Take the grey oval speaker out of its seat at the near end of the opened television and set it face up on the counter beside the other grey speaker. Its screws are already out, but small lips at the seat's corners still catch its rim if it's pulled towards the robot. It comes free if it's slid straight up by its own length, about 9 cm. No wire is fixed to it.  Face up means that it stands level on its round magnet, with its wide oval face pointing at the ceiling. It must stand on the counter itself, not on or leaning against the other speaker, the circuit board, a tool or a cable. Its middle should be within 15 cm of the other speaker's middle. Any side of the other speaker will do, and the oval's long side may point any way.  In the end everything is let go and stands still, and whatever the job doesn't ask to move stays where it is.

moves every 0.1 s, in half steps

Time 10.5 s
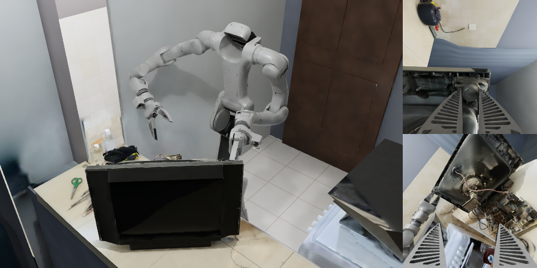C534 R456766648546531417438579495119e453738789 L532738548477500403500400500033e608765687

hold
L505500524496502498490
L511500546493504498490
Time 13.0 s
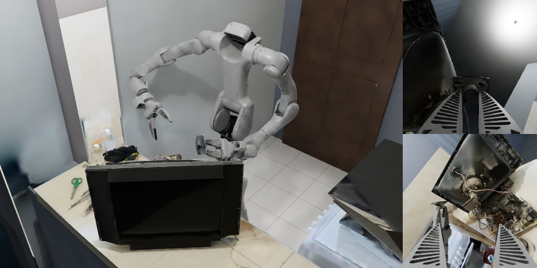C534 R456766648546531417438579495119e453738789 L503753602434449445487435575033e620760689

L460518545472512490490
L469516535479510491490
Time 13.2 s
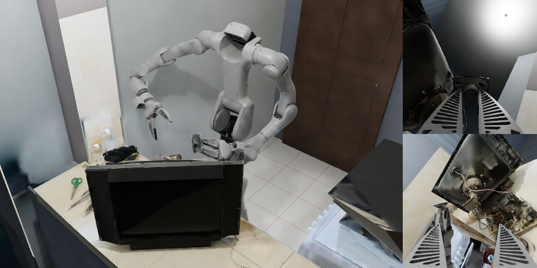C534 R456766648546531417438579495119e453738789 L499756607429447454489444582033e618762685

L469514535478510493490
L460520548472514490490
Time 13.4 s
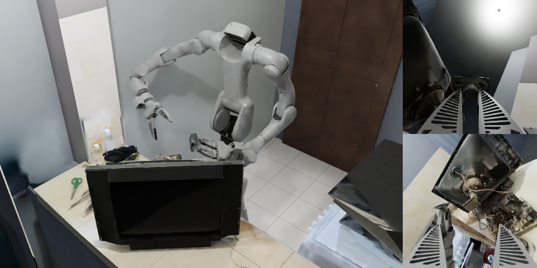C534 R456766648546531417438579495119e453738789 L497757610427446459490449585033e616762683

L469514535479510494490
L469514532479508494490
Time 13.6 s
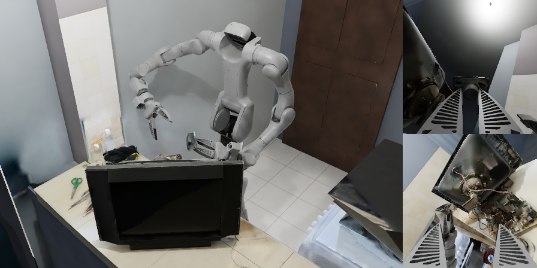C534 R456766648546531417438579495119e453738789 L492759615423445468493458590033e613763679

L458518547472512490490
L468514536479510491490
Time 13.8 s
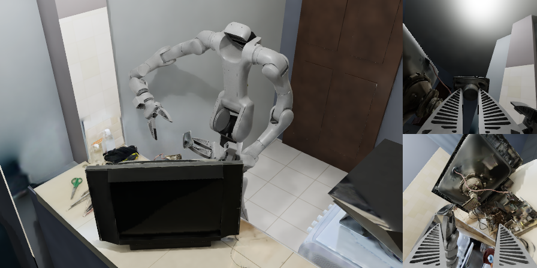C534 R456766648546531417438579495119e453738789 L488761619420445476495466594033e611764677

L471514533478510493490
L461520547471512491490
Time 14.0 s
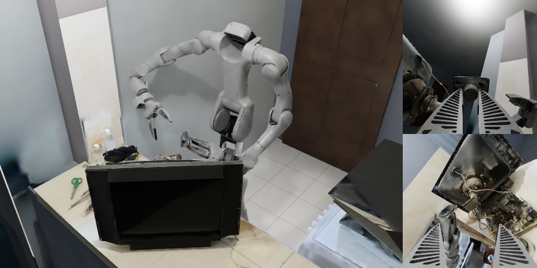C534 R456766648546531417438579495119e453738789 L485764623417446484498474597033e609764674

L469514535478510493490
L468512533478510493490
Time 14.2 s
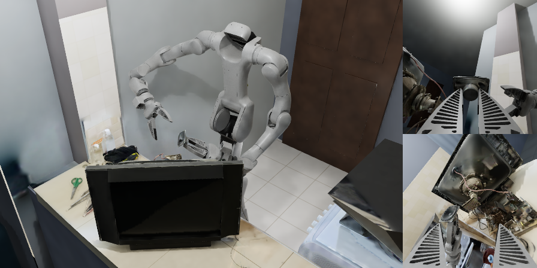C534 R456766648546531417438579495119e453738789 L482765626416447490500480598033e607764671

L460518548472512490490e478496450
L469512535479510494490e482494455
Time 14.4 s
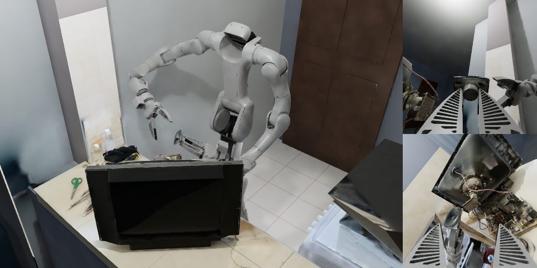C534 R456766648546531417438579495119e453738789 L477767632413450500506490599033e605764667

L472514529478510493490
L463518543472512490490
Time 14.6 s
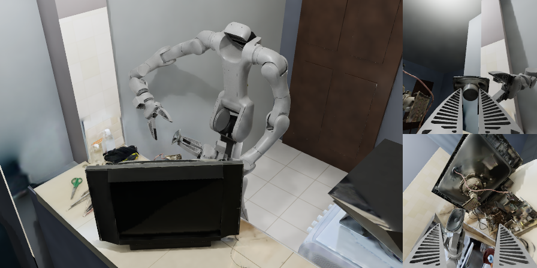C534 R456766648546531417438579495119e453738789 L475769634412452505508495600033e603764664

L471514533478508493490
L470510529479508494490
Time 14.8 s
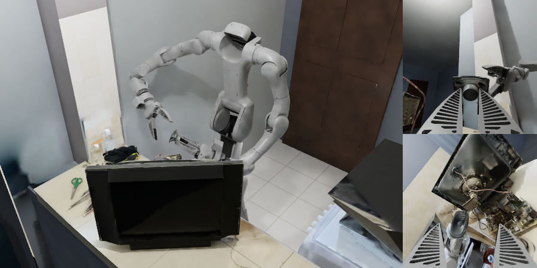C534 R456766648546531417438579495119e453738789 L471771639411457514513505599033e601763660

L460512540475512493490e483490462
L470504529479510494490e488490465
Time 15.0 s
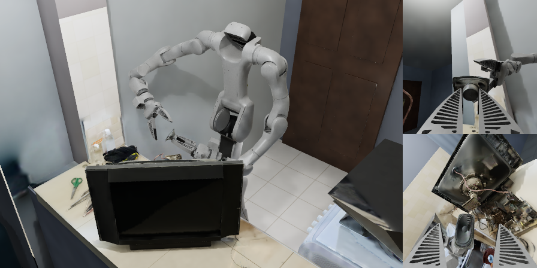C534 R456766648546531417438579495119e453738789 L467773644410461521517512598033e599762657

L476494515483506496490
L473488518486506496490
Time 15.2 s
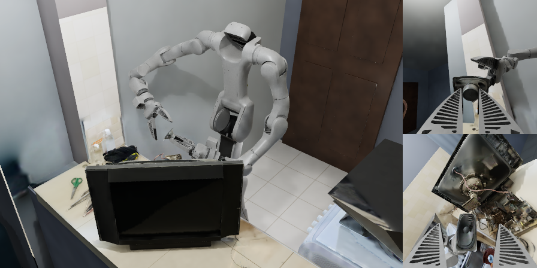C534 R456766648546531417438579495119e453738789 L465772645410464525520518596033e599762655

L475488519489506496490
L481490514492504497490
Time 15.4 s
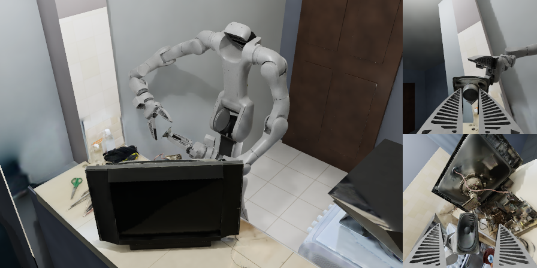C534 R456766648546531417438579495119e453738789 L462771647410466528522521595033e599761654

L476486515490506495490
L470480518488506495490
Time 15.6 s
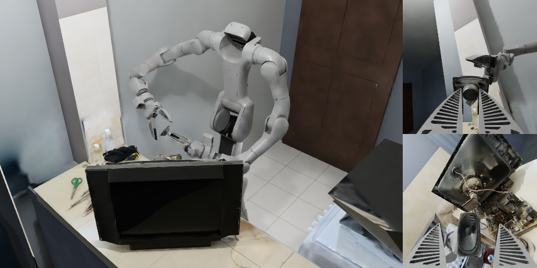C534 R456766648546531417438579495119e453738789 L460770648410469530523523594033e600761653

L481484511493504498490
L495492504
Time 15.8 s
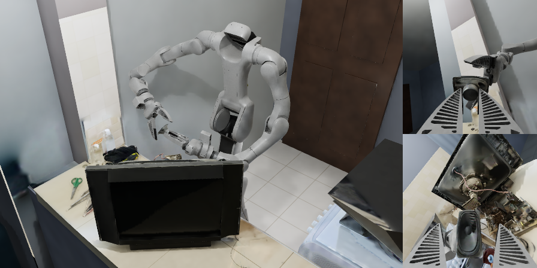C534 R456766648546531417438579495119e453738789 L458768649410471533525527593033e600760652

hold
hold
hold
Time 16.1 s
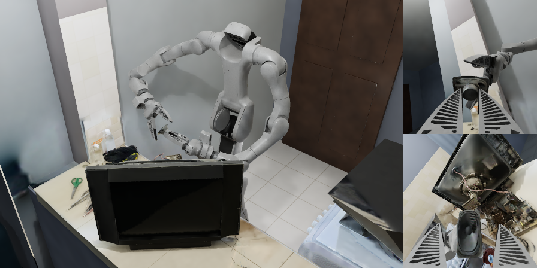C534 R456766648546531417438579495119e453738789 L458769649410471533525527593033e600760652

hold
hold
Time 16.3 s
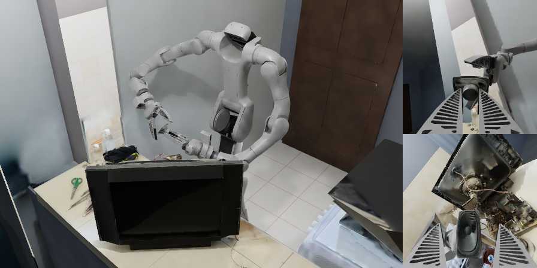C534 R456766648546531417438579495119e453738789 L458768649410470533525526593033e600760652

hold
hold
R500500500500500500492
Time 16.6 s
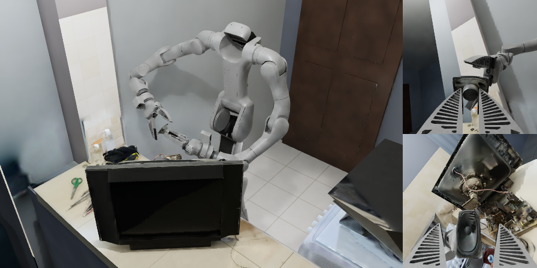C534 R456766648546531417438579495117e453738789 L458768649410470533525526593033e600760652

R500500500500500500492
R500500500500500500484
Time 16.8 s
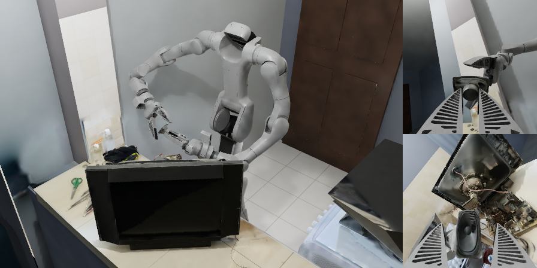C534 R456766648546531417438579495107e453738789 L458768649410470533525526593033e600760652

R500500500500500500484
R500500500500500500484
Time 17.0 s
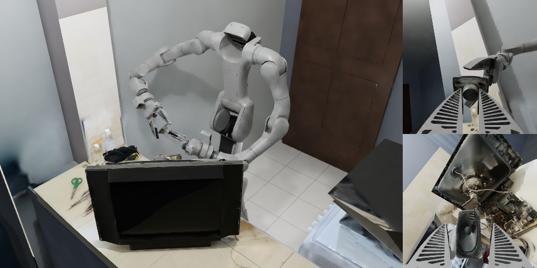C534 R456766648546531417438579495095e453738789 L458768649410470533525526593033e600760652

R500500500500500500484
R500500500500500500484
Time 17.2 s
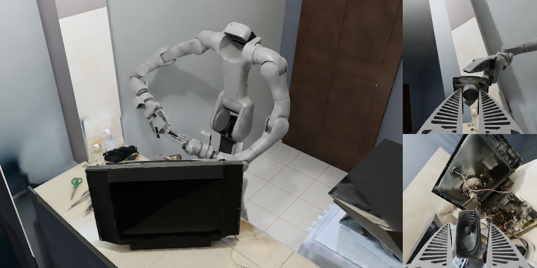C534 R456766648546531417438579495083e453738789 L458768649410470533525526593033e600760652

R500500500500500500484
R500500500500500500484
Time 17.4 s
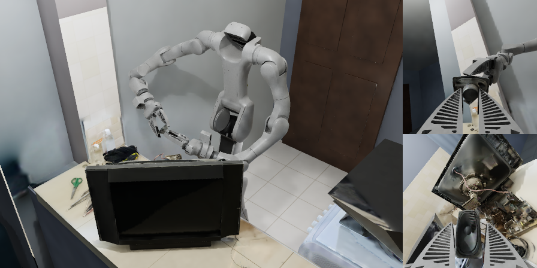C534 R456766648546531417438579495066e453738789 L458768649410470533525526593033e600760652

R500500500500500500484
R500500500500500500484
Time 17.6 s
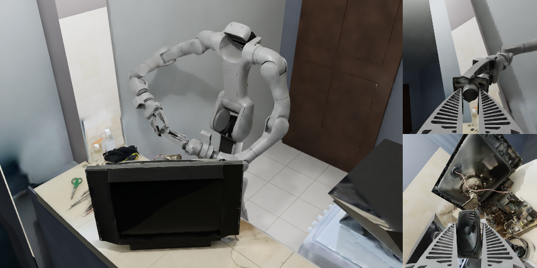C534 R456766648546531417438579495055e453738789 L458768649410470533525526593033e600760652

R500500500500500500484
R500500500501500502484
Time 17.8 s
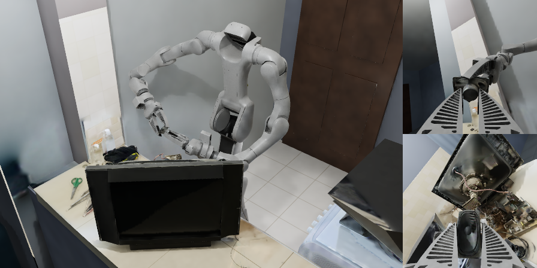C534 R456766648546531417438579495054e453738789 L458768649410470533525526593033e600760652

R500500500501500502492
R500502500500500500492
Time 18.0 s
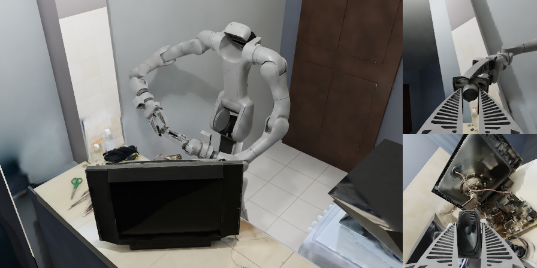C534 R456766648546531417438578495054e453737789 L458768649410470533525526593033e600760652

R500502500500500500492
hold
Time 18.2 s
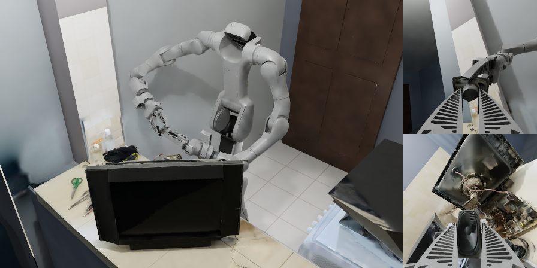C534 R456766648546531417438578495054e453738789 L458768649410470533525526593033e600760652

hold
hold
L500500500499500498524
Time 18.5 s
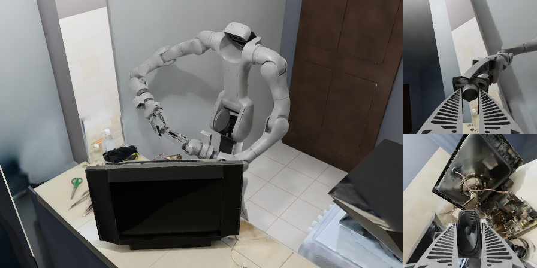C534 R456766648546531417438578495054e453738789 L458768649410470533525526593036e600760652

L500500500499500498524
L500504500500500500517
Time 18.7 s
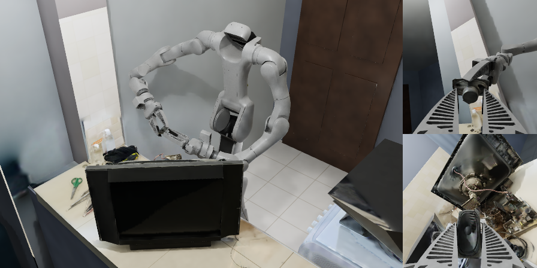C534 R455766648546531417438578495054e453738789 L458768650410470533525526593054e600760652

L499506498
hold
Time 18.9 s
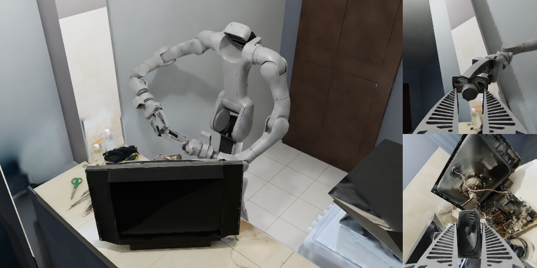C534 R455766648546531417438578495054e453738789 L458769650410471533525526593055e600760652

L499494498
hold
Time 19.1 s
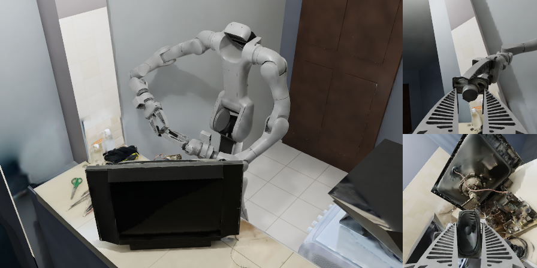C534 R455766648546531417438578495054e453738789 L458769650410470533525526593055e600760652

L515504493
L531510489
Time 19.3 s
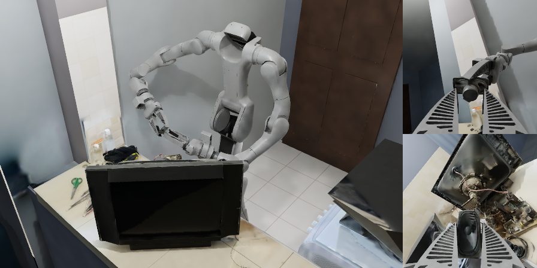C534 R455766648546531417438578495054e453738789 L460768649410470533526526593055e600760652

L548514482
L554514482
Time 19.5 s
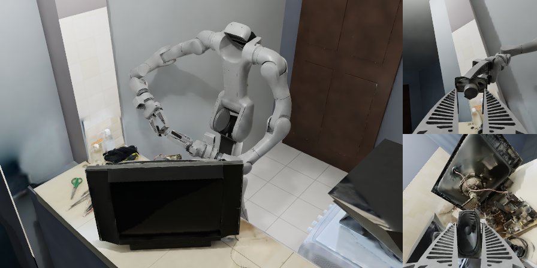C534 R456766648546531417438578495054e453738789 L464769647411470533525526593055e602759651

L536512487
L532488491
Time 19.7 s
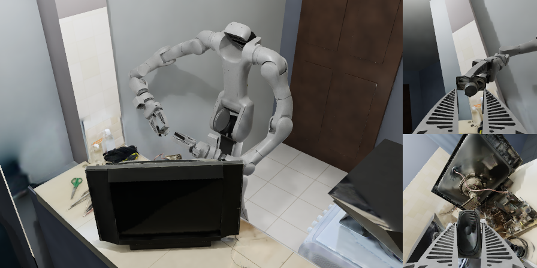C534 R456766648546531417438578495054e453738789 L468769646411470533525527593055e605758651

L536462487
L531462489
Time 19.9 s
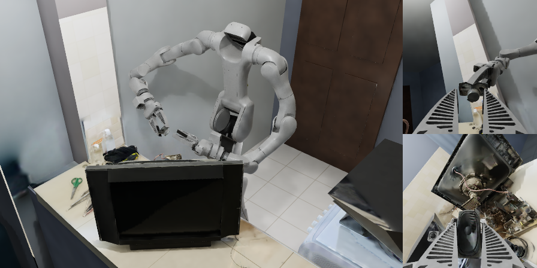C534 R456766648546531417438578495054e453738789 L471764645411470533525527593055e610757651

L520474496
L510488499
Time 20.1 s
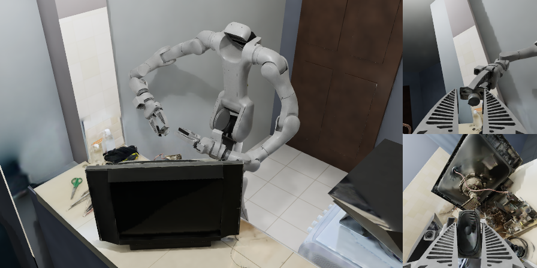C534 R456766648546531417438578495054e453738789 L472762644411470533525527593055e613756651

hold
L500506497
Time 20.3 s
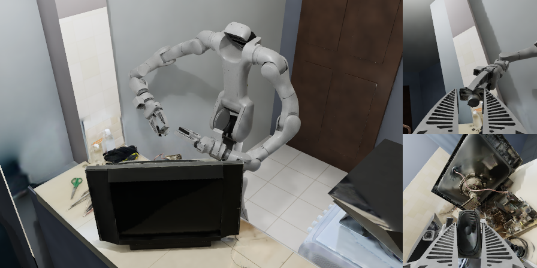C534 R456766648546531417438578495054e453738789 L473761645411470533526527593055e613755651

L499506496
L500504497
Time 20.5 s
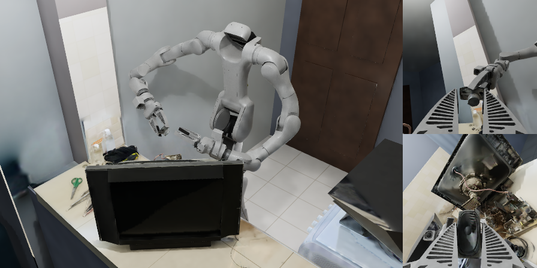C534 R456766648546531417438578495054e453738789 L473762644410470533526527593055e613755651

hold
hold
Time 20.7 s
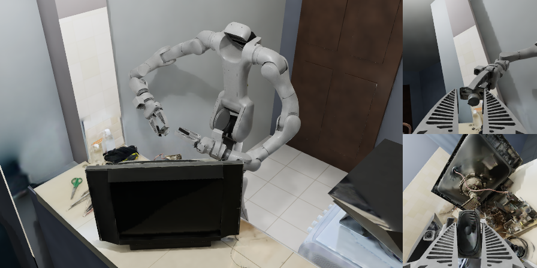C534 R456766648546531417438578495054e453738789 L473762644410470533526527593055e613755651

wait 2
R498512501503500503490e499500498
R493546501511502512490e499500498
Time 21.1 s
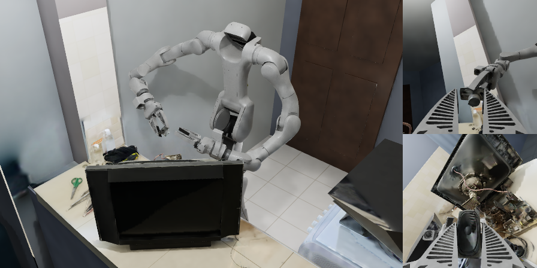C534 R455768648545533417437577497054e453738789 L473762644410470533525526593055e613755651

R481590503520504523490e499500498
R468622509529508533490e497500497
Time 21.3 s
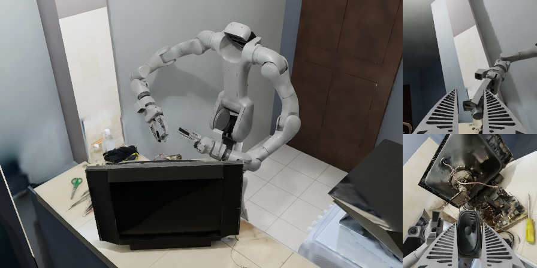C534 R454779649540545420430572505054e453738788 L473762644410470533525526593055e613755651

R449638518534510542490e497500497
R434638528534510548490e499502496
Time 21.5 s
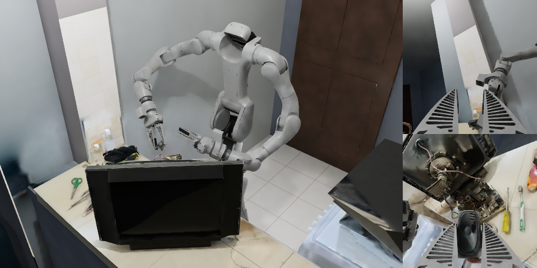C534 R450791651533556424423563513053e453738788 L473762644410470533525526593055e613755651

R417626535532510552490e497502497
R407606539530512553490e497500497
